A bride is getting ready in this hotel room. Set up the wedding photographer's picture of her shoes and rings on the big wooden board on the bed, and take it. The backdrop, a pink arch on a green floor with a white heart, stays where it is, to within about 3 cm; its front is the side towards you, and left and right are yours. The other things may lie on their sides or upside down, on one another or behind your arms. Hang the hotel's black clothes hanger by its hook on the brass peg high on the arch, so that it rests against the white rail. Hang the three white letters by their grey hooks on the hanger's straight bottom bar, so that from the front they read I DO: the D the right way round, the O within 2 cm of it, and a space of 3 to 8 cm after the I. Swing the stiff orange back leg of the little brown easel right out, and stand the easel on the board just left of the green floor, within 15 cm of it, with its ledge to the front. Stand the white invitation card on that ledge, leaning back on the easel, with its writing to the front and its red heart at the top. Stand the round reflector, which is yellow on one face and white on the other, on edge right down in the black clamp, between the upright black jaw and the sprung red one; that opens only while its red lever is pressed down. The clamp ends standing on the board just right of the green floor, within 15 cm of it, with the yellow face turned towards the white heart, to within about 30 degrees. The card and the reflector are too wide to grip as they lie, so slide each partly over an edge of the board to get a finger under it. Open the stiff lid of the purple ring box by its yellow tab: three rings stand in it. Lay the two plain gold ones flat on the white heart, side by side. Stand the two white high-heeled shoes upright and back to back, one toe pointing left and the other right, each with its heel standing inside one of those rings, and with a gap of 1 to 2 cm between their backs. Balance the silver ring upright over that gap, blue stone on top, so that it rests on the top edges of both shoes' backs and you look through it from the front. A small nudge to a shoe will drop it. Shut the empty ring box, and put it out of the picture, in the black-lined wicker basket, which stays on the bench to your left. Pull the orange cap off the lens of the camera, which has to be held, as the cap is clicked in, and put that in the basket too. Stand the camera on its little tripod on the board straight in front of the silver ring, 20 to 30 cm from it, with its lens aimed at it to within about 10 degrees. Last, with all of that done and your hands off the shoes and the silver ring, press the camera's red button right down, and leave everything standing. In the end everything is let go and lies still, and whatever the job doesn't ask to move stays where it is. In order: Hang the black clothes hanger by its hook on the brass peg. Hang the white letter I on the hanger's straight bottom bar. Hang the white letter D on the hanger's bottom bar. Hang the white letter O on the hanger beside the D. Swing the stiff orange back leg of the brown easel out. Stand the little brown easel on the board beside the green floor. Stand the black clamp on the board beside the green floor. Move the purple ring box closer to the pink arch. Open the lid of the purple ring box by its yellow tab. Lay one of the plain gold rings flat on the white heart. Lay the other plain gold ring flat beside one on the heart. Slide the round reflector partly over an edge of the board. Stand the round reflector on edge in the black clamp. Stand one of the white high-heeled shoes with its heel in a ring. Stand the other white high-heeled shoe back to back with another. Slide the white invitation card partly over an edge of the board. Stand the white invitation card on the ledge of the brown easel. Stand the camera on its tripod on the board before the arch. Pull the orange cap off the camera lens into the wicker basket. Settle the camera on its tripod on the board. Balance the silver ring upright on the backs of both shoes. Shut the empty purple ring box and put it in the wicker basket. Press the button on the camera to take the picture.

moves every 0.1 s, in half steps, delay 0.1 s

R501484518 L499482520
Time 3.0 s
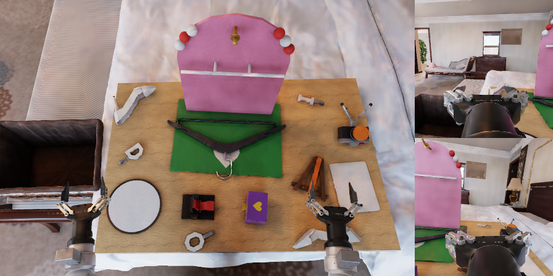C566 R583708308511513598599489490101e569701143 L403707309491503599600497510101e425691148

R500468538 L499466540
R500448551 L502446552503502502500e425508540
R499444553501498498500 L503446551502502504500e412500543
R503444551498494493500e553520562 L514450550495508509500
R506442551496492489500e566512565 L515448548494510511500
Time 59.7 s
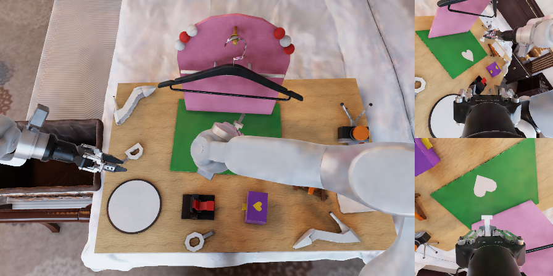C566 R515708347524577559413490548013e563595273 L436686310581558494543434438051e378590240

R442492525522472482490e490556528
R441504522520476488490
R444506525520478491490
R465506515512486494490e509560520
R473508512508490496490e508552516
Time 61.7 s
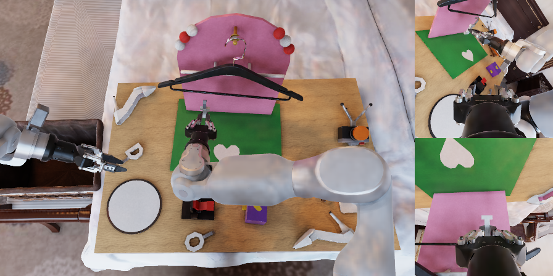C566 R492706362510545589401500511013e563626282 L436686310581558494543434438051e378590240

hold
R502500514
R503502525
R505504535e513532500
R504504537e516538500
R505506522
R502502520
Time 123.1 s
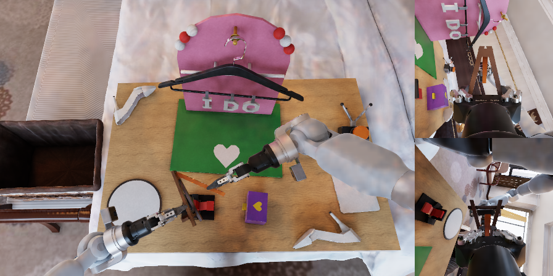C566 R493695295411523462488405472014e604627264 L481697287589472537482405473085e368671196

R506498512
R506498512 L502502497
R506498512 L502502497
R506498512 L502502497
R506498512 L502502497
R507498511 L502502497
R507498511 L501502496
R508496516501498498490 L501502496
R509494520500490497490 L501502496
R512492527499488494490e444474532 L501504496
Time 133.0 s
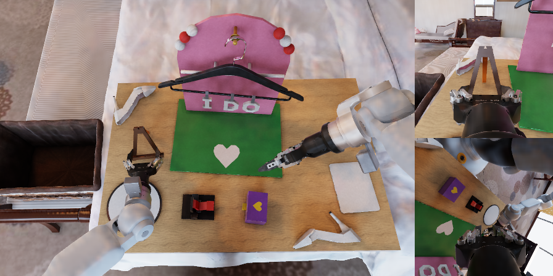C566 R528678303430571491441436451031e581567242 L439735344496540592600497506084e378688218

L504510498
L504506498
hold
hold
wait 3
L501500498500502500518
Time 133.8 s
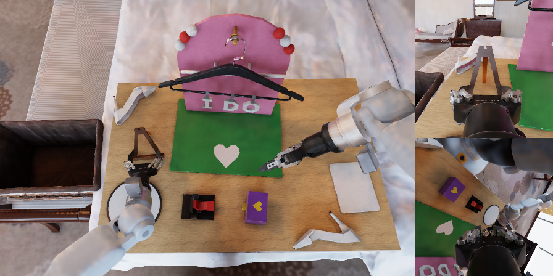C566 R528678303430571491441436451031e581567242 L439736344496540592600497506084e378689218

L501500498500502500518
L498500499499500502515
L500500500500500500504
hold
hold
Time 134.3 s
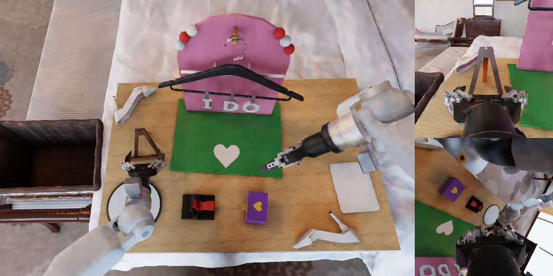C566 R528678303430571491441436451031e581567242 L439737344496540592600497505101e377688217

hold
L502494488
L502490478
L501482467
L500480464
L502482468
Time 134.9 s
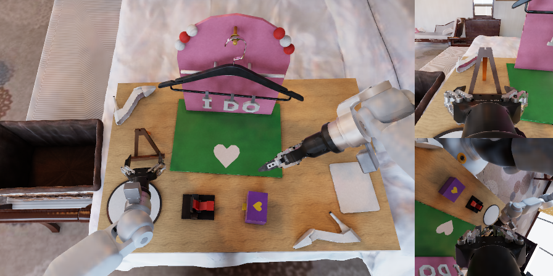C566 R528678303430571491441436451031e581567242 L440735339497540592600497505101e376686216

L500486477
L498486483
L498488486
L498490486
L497490488
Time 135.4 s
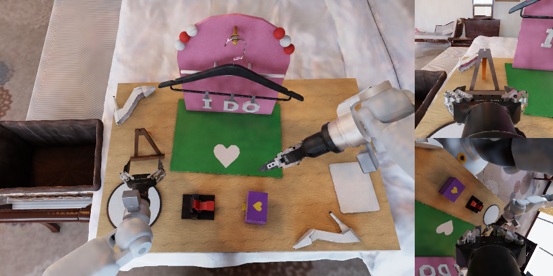C566 R528678303430571491441436451031e581567242 L440732333497540592600496505101e374683213

L497490488
L499490489
L499492492
L498494496
L496496499
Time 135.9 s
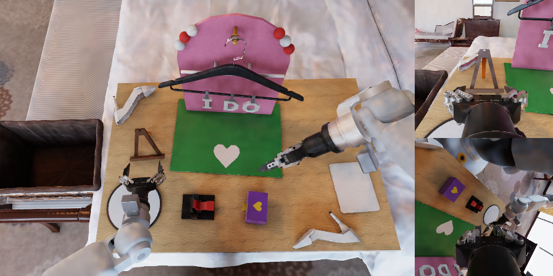C566 R528678303430571491441436451031e581567242 L441731330497540592600496505101e373682212

L496496502
L496496502
L496496502
L496496502
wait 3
R488506498505494497500
R478514495511486493500
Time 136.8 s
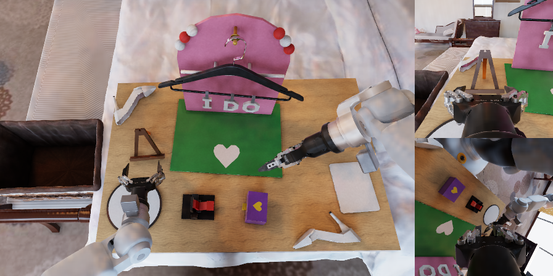C566 R528678303430571491441436450031e581567242 L440730330497540592600497505101e373681212

R463522491516478490500
R457528489517474488500
R448536485518472487533e491504511
R444544486520470485533e500510513
R440544483519472489523
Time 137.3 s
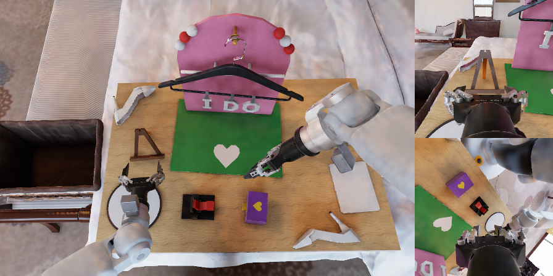C566 R519686302441580489448452430049e576566244 L440730330497540592600497505101e372681212

R443548485516474490507
R461536485509480492500e509518520
R462538487512480492500e521526522
R453542491516480492500
R456538485511482493500
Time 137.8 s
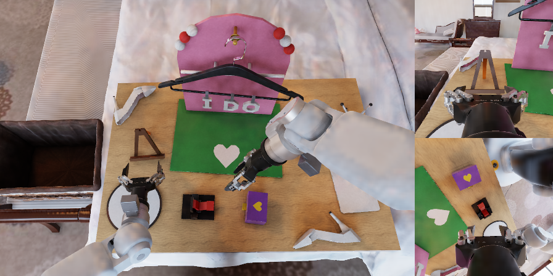C566 R508696300451587491460468414064e576570249 L440730330497540592600497505101e372681212

R461542485509480492500e502528532
R457552489516478490500e510538539
R454542487512482494500
R460544483511480493500
R459552490513478490500e489540543
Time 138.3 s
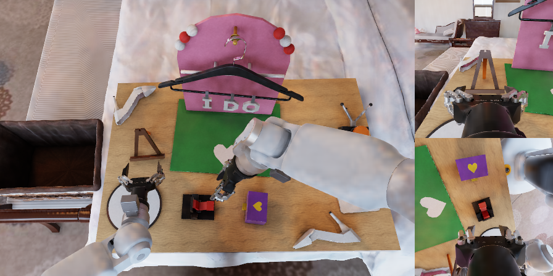C566 R498707298459591494473482405064e573575256 L440730330497540592600497505101e372681212

R463546486510480490500e505548542
R463538486508484496500
R471536492509486495500
R475534490508486493500e493536528
R478526493507488495500e507540526
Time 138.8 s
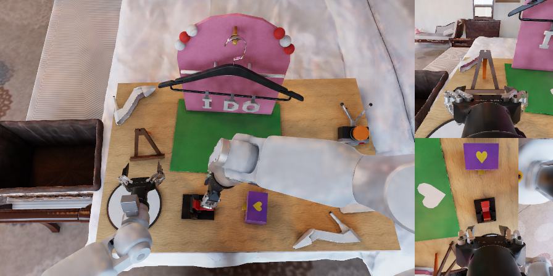C566 R490718297468595498488493401064e568582264 L440730330497540592600497505101e372681212

R484516495503494500500
R488514498504496498500
R489514501505494497500
R490514497504494498500e506524515
R490512500504494498500e513528516
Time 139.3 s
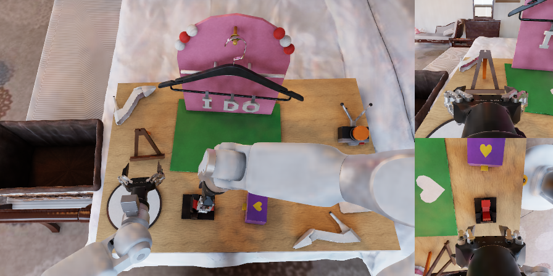C566 R487722296471596500494498400064e567587268 L440730330497540592600497505101e372681212

R490512497503496500500
R490512500504496498500
R493510499
R496504499
Re509510502
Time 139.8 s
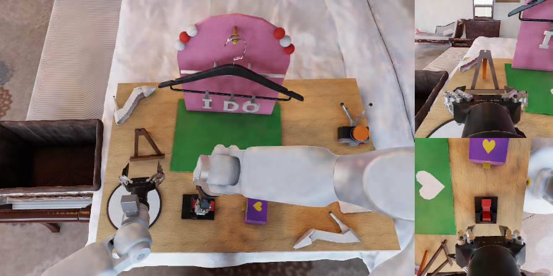C566 R485725295472596501497500400064e567591270 L440730330497540592600497505101e372681212

Re510508503
R499498504
hold
hold
hold
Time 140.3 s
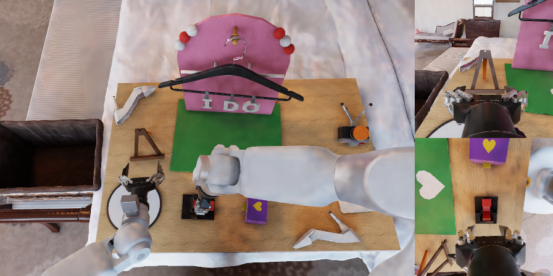C566 R485725295472596501497500400064e568592271 L440730330497540592600497505101e372681212

hold
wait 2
R493524499
R487546500
R492538494
R494534495e502536517
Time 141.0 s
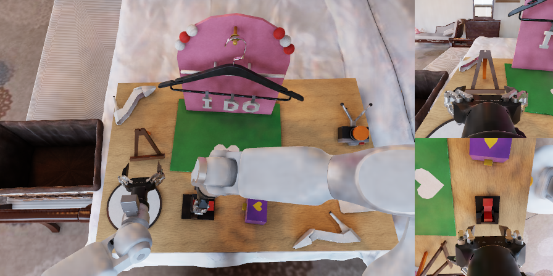C566 R484729296472596501497501400064e567596273 L440730330497540592600497505101e372681212

R490534500e504542518
R489536494
R491528498
R494522498
R494518498
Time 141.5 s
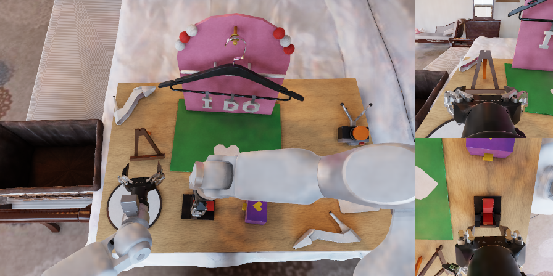C566 R482737296472596501497501400064e566603276 L440730330497540592600497505101e372681212

R496516499e507524508
R497518498e509526507
R495516496
R494514498
R496510499
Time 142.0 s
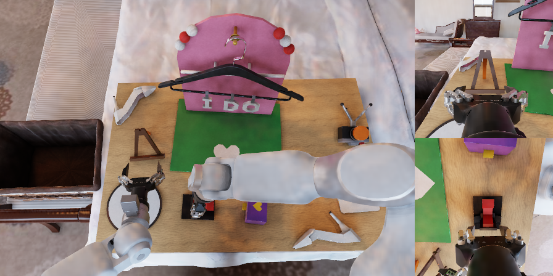C566 R481741296472596501497501400064e567608278 L440730330497540592600497505101e372681212

R497506498502498501464
R498504499502498501464
R501504496500500500474
R502502497498500499485
R502502497498500499485
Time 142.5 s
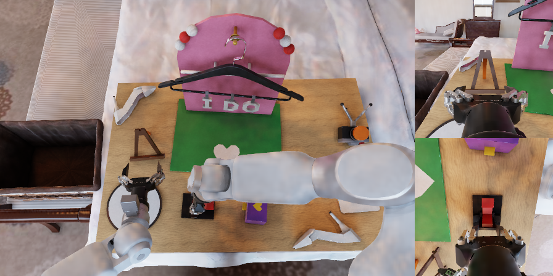C566 R480741296471596502498501400044e566609278 L440730330497540592600497505101e372681212

R502502497500500500485
R502502497
R502502497
R501502498
R501502498
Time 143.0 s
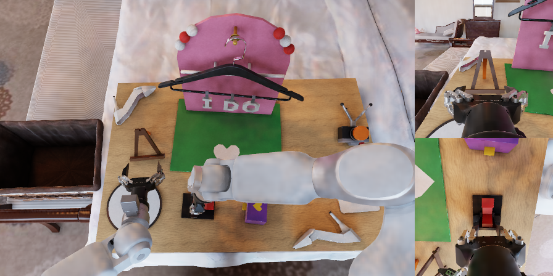C566 R480741296471596502498501400044e567608278 L440730330497540592600497505101e372681212

R502502497
R502502497
R501502498
R501502498
R503488500
R504474501
R508460512499508504490
R511454522498516509490
R524462537498524512490
R530470546498528516490
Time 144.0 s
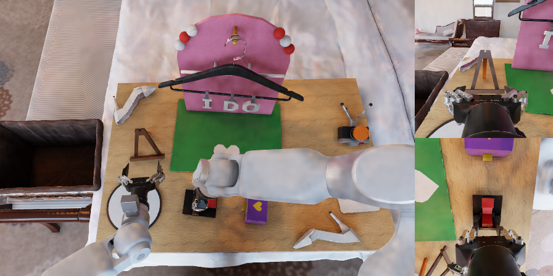C566 R483735299468595503490500401044e572606276 L440730330497540592600497505101e372681212

R535478549496532518490
R540482547498536516490
R541486545498538516490
R540486542498536516490e551500474
R542486541499536514490e544496474
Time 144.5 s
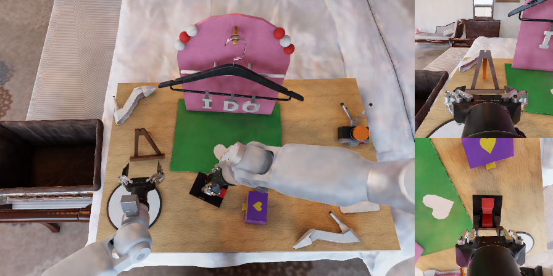C566 R492730310458590513460494408044e589608270 L440730330497540592600497505101e372681212

R544486540501536511490
R544486538501538511490
R545488533500538513490
R544488532501536511490
R544488532500538510490
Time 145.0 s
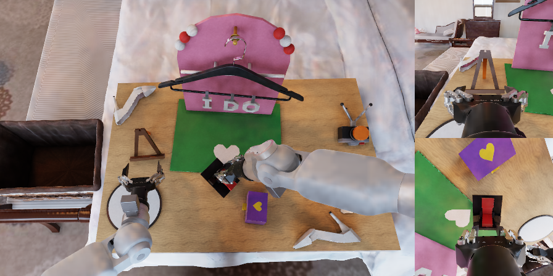C566 R504728320456585528433489427044e600610264 L440730330497540592600497505101e372681212

R542488528500538510490
R542490528501538508490
R541490525501538508490
R540490524501536508490
R523492513501520506490
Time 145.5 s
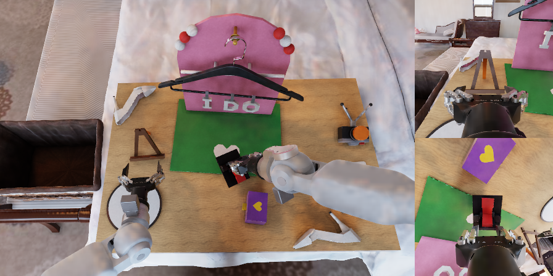C566 R516727328463582543412484455044e608613258 L440730330497540592600497505101e372681212

R520492511500518503490e517516488
R523492516502524504490e516518490
R522492515501524506490
R511494506499512504490
R507492508500510503490
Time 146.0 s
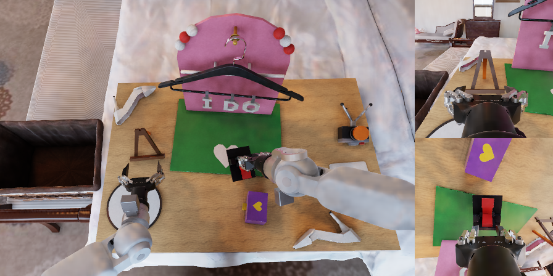C566 R523726331470582550406482472044e612616255 L440730330497540592600497505101e372681212

R511494509500512503490
R509494507500512503490
R509494507500512503490
R509492507500510503490
R509492507502510501490
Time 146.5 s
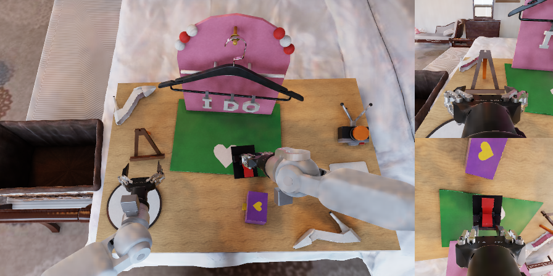C566 R527726332475582552403481482044e612616255 L440730330497540592600497505101e372681212

R507494508502510501490
R498494503
R496494502
R493494502
R495494503
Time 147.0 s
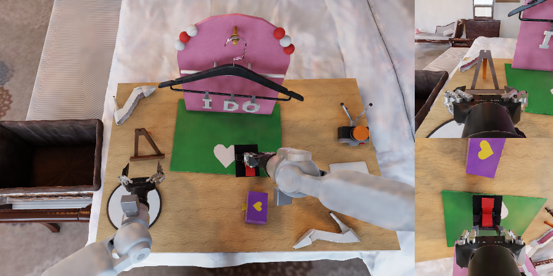C566 R528726333477581553403481487044e613617255 L440730330497540592600497505101e372681212

R495494503
R496494502
R496496502
R496496502
R497496500
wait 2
R519498508500516503490
R539496515499532504490
R550500514498538503490
R548502513498538503490
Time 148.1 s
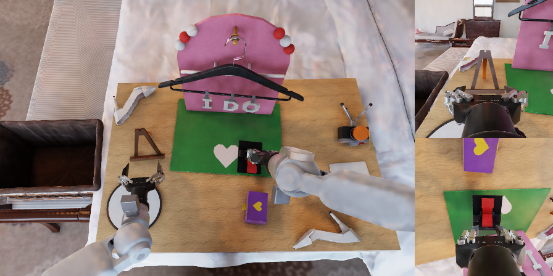C566 R533725335484581556402479502044e613617254 L440730330497540592600497505101e372681212

R550504511496538502490
R550504511494538501490
R548504510494538501490e502520504
R545504510496536502490e502522504
R546508506493538502490
